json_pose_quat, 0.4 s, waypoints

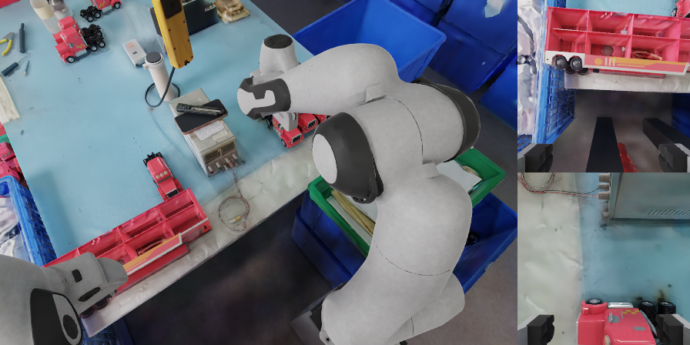R 580 -402 175, 0 0 -100, 100 -4 0, 77. L 332 238 312, 0 0 -100, 2 -100 0, 78. Camera 97 -3 950, 39 -27 -88, -58 -81 0
{"right": {"position": [0.580, -0.402, 0.175], "rotation": [0.000, -0.722, -0.692, 0.000], "gripper": 0.077}, "left": {"position": [0.332, 0.238, 0.312], "rotation": [0.001, -1.000, -0.012, 0.001], "gripper": 0.078}}

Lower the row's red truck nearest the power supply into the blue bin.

{"right": {"position": [0.611, -0.475, 0.160], "rotation": [0.002, -0.721, -0.693, 0.001], "gripper": 0.078}}
